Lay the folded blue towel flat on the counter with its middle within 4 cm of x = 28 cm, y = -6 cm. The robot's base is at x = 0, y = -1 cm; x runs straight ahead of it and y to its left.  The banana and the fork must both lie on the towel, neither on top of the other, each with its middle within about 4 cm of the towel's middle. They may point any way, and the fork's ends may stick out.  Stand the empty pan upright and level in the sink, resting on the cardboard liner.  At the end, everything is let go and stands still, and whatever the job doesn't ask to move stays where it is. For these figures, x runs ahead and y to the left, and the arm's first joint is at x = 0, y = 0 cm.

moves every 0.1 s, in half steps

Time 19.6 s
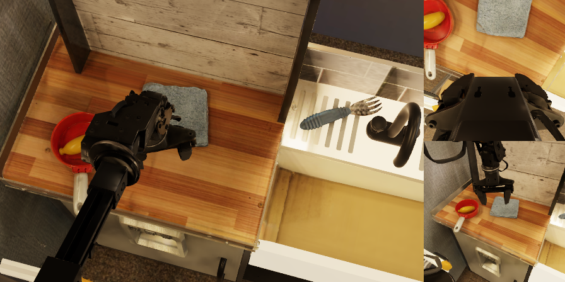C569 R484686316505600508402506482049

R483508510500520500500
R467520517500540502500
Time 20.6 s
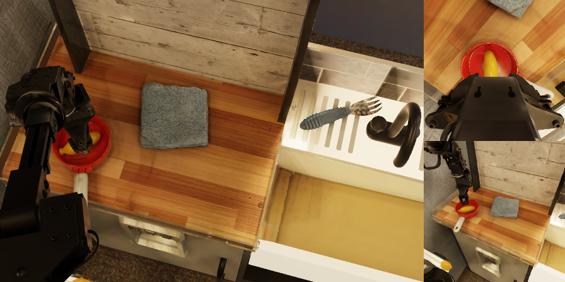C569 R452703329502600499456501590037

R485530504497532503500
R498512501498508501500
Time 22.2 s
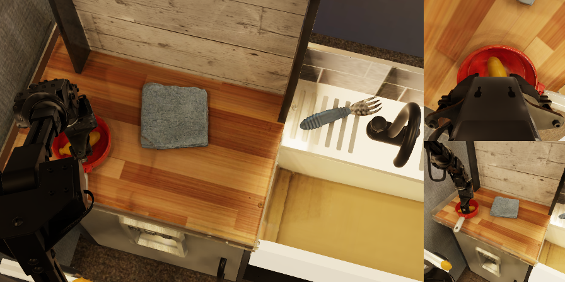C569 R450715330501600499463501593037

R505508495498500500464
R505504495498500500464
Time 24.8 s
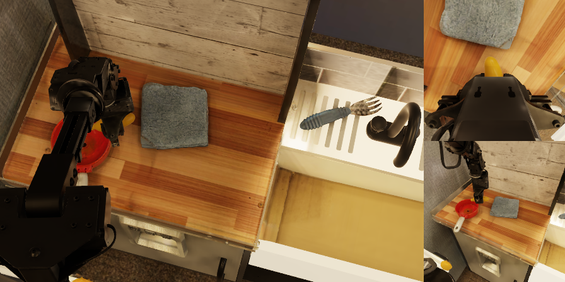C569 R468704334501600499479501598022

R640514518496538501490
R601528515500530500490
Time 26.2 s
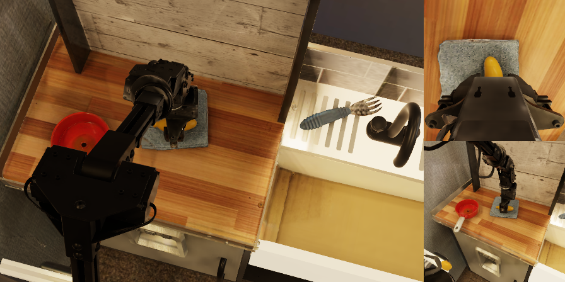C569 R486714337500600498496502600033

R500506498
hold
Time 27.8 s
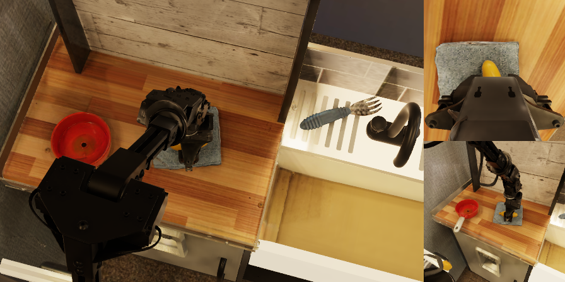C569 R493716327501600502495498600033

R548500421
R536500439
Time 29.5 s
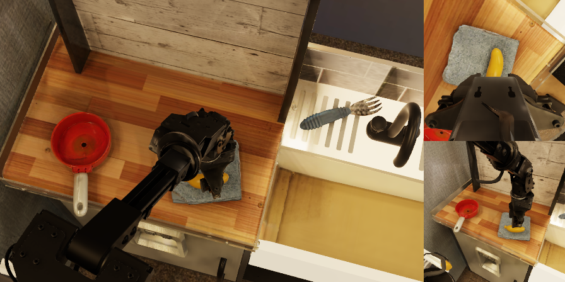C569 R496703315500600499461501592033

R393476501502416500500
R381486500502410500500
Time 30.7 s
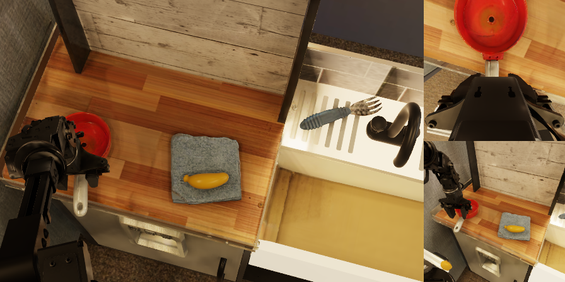C569 R454704312502600498400502492033

R491498504
R491498504
R493498502
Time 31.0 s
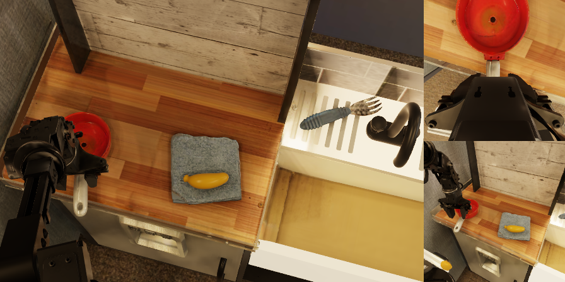C569 R453704312501600499400501492033

R495498503
R497498503
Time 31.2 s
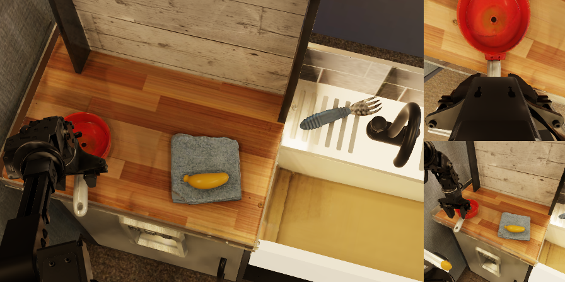C569 R453704312501600499400501492033

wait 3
R499518504
R497534505502502500500
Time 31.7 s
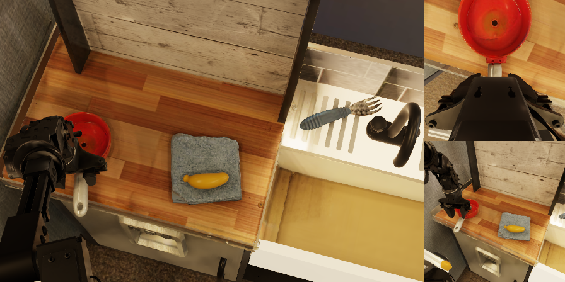C569 R453706314501600501400501492033

R500536502
R501532494
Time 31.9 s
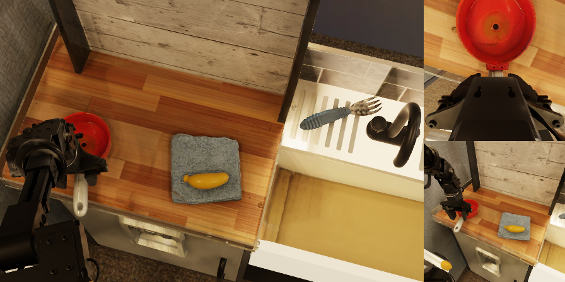C569 R452709314500600501400501492033

R501522494
R502516492
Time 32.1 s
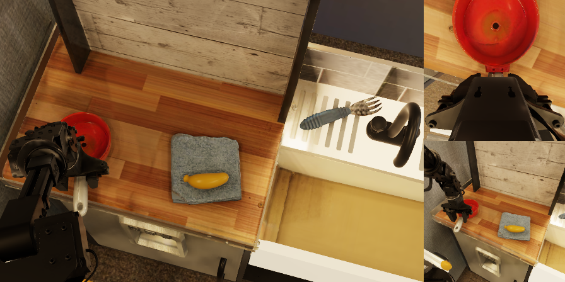C569 R452711314501600501400501492033

R501508494498500500467
R501504496498500500467
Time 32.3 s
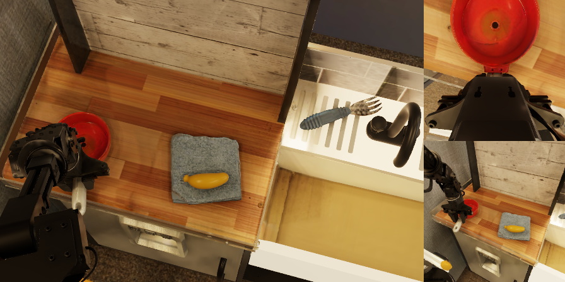C569 R452712314501600501400501492020

R501502496500500500481
R501502496500500500481
R501502496498500500481
R502472500500500498490
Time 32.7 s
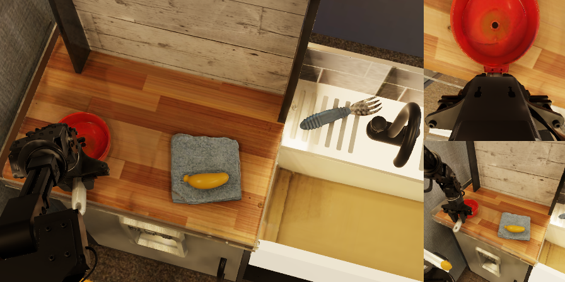C569 R453712314501600500400501492020

R501442506504500499490
R501432506
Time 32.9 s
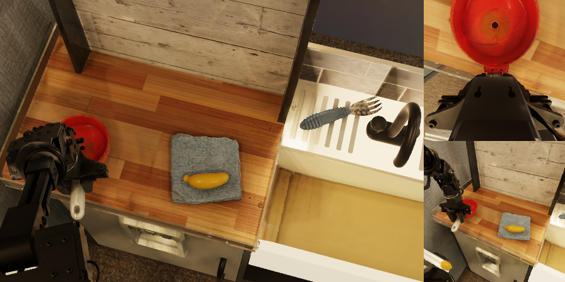C569 R453707312501600498400501492020

R501432506
R502456509
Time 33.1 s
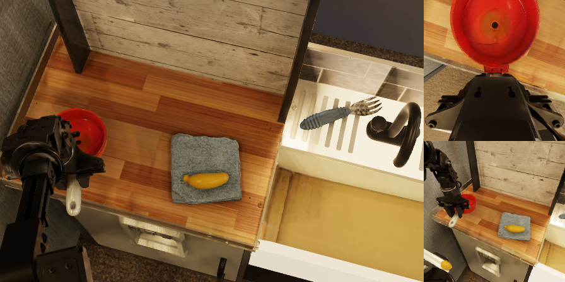C569 R453702312500600499400500492020

R502480509
R503492505
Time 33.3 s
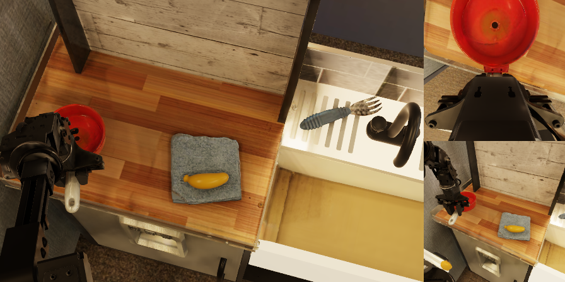C569 R452701313500600499400500492020

R503492505
R503494503
R503494505
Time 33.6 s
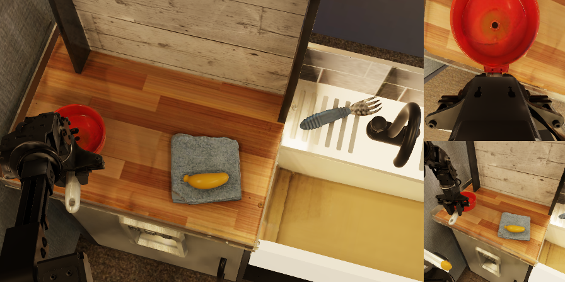C569 R453701313501600500400500491020

R501494504
R502496500
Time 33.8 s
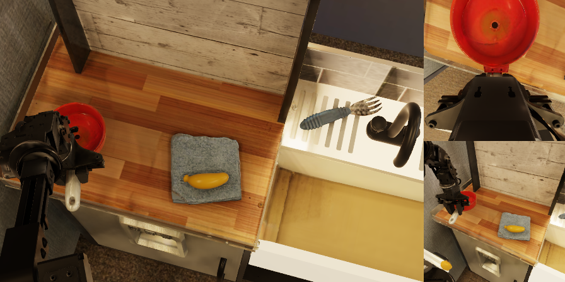C569 R453701313501600500400501491020

hold
hold
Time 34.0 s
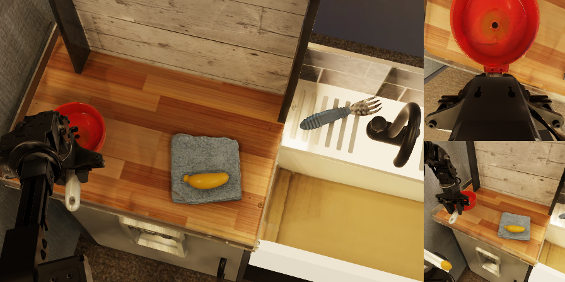C569 R453700313501600500400501491020

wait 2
R523502497500516500490
R547506493500532500490
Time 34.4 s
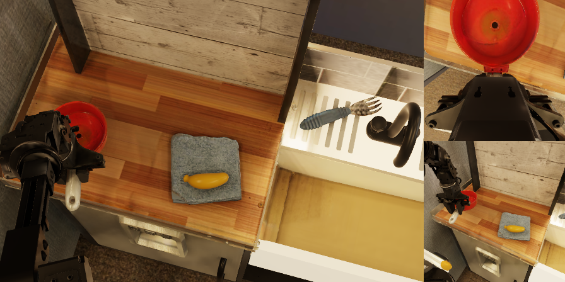C569 R454700313501600501400501497020

R589506489500560500490
R620504488500582498490
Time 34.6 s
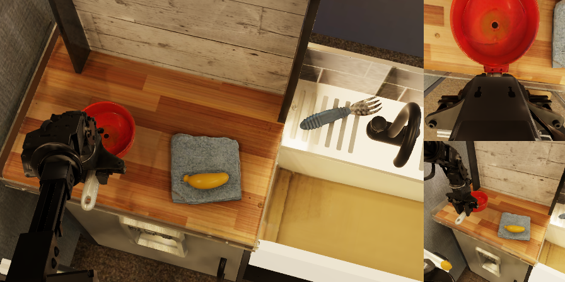C569 R463700313501600501402501520020

R641504489500594498490
R646506490500598500490
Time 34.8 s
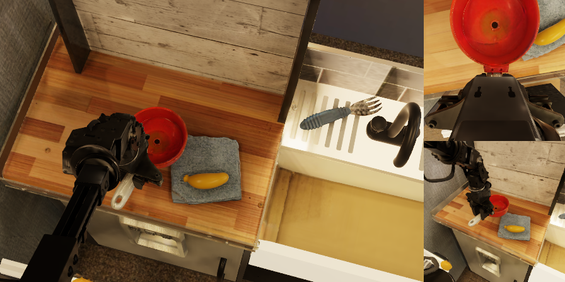C569 R477700312502600500414502551020

R647506487500598500490
R647506480498598500490
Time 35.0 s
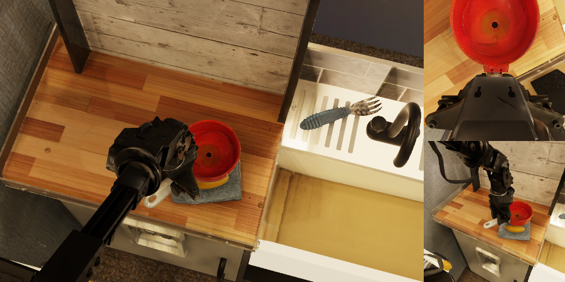C569 R491700311502600500436502577020

R649506481498600500490
R649506481500598500490
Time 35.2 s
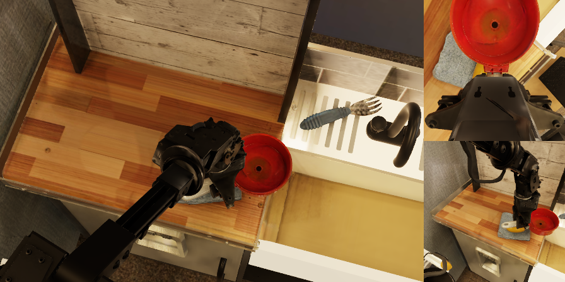C569 R505700310503600500467501594020

R647508480500594502490
R645508478500592502490
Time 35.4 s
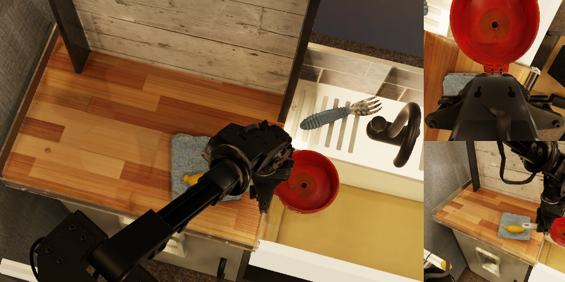C569 R519699309503600499499501600020

R620516482500554502490
R596524486499514504490
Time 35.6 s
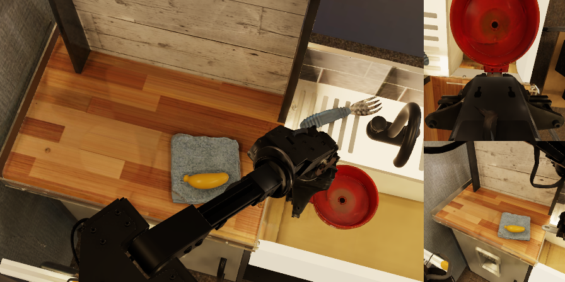C569 R531700308503600499514501599020

R554566489
R527602490
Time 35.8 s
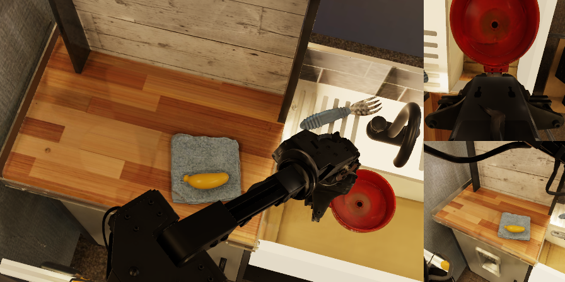C569 R537706308504600499514500599020

R504622491
R496624493499502504490
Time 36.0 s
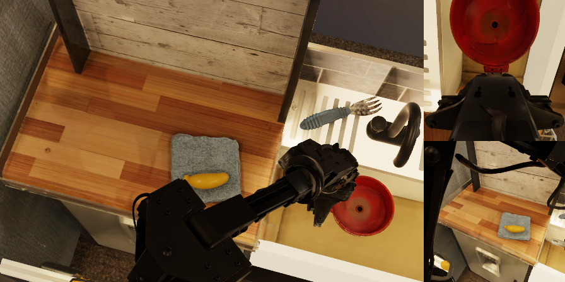C569 R538717309505600500514499599020

R496616493
R499608494499502504490
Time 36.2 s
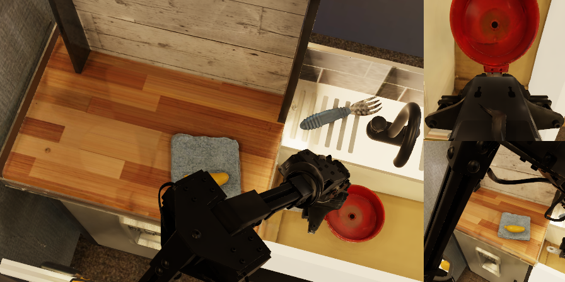C569 R538728308504600499514500599020

R499578496
R496552493
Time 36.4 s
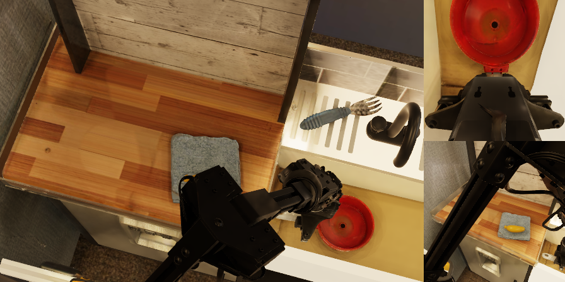C569 R536736307501600497514502599020

R501530496
R502520499
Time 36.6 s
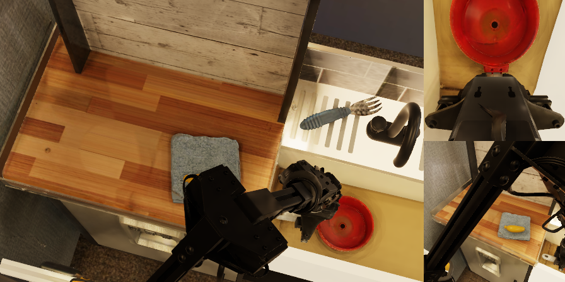C569 R537737307502600498514502599020

R502510499502502500516
R501508496502502500516
